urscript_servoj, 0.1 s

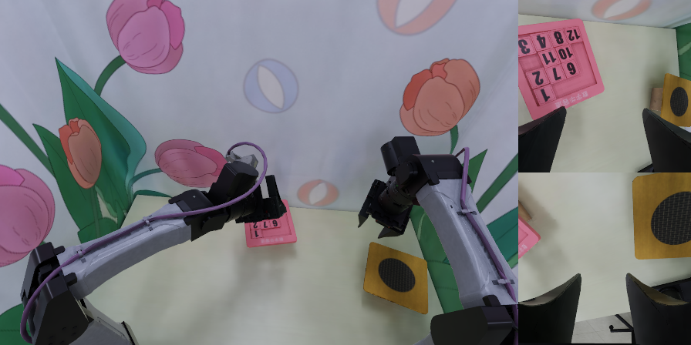R joints 7 91 101 -83 3 34, 293 -262 250, 31 -2 -95, -44 -89 -13, 49. L joints -44 88 79 -25 -8 -44, 327 -4 246, 69 -46 -56, -15 -85 51, 83. Camera -103 -6 815, 70 5 -71, 8 -100 1
servoj([0.1274, 1.5804, 1.7649, -1.4507, 0.0569, 0.5959]) # right
rq_move(111) # right
servoj([-0.7618, 1.5404, 1.3757, -0.4300, -0.1452, -0.7630]) # left
rq_move(13) # left

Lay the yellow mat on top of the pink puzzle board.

servoj([0.0280, 1.5282, 1.7943, -1.4733, 0.0247, 0.3173]) # right
rq_move(109) # right
servoj([-0.8177, 1.6193, 1.3314, -0.2624, -0.1631, -0.8434]) # left
rq_move(15) # left
